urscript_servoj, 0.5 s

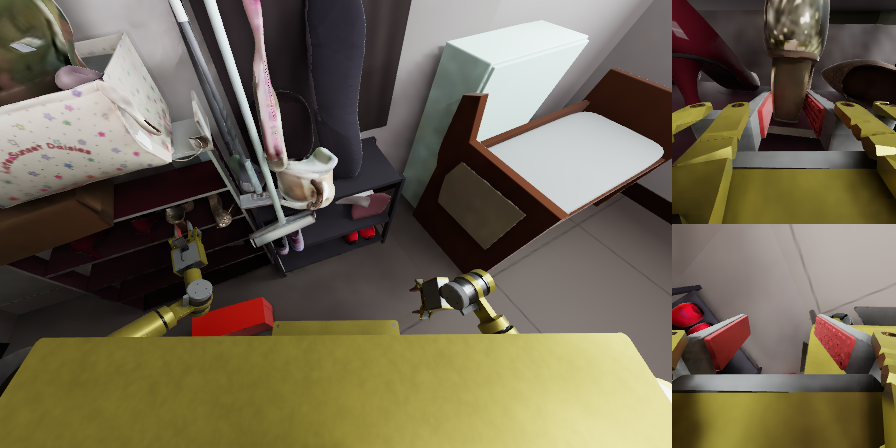R joints -111 93 -117 112 -6 -84 -65, 298 -298 -288, 13 16 -98, -99 3 -13, 71. L joints -80 -71 128 -82 -92 -67 59, 543 581 -138, 87 49 -7, 49 -87 5, 34. Torso joints 10. Base. Camera 63 -2 596, 55 0 -83, -1 -100 0
servoj([-1.9342, 1.6212, -2.0473, 1.9604, -0.1109, -1.4629, -1.1369]) # right
rq_move(38) # right
servoj([-1.3974, -1.2317, 2.2373, -1.4304, -1.6083, -1.1681, 1.0278]) # left
rq_move(150) # left
set_torso([0.010])
set_base([0.000, 0.000, 0.0000])

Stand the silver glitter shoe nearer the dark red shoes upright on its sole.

rq_move(35) # right
servoj([-1.4045, -1.2322, 2.2355, -1.4223, -1.6101, -1.1636, 1.0263]) # left
rq_move(255) # left
set_base([0.000, 0.000, -0.0002])
